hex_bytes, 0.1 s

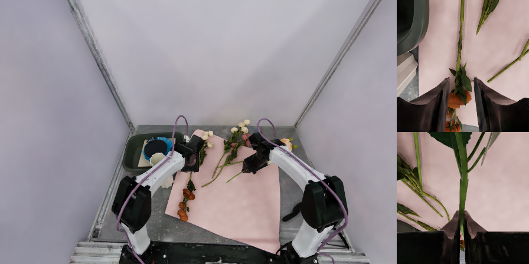R 217 784 395, -6 98 17, 45 18 -88, 3. L -57 777 400, -1 92 39, 100 1 -2, 31. Camera 884, -2 77 64, 100 2 0

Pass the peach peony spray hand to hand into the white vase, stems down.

7AF7EC79F89C80B754FFF82182C7D17AD81E8009E6
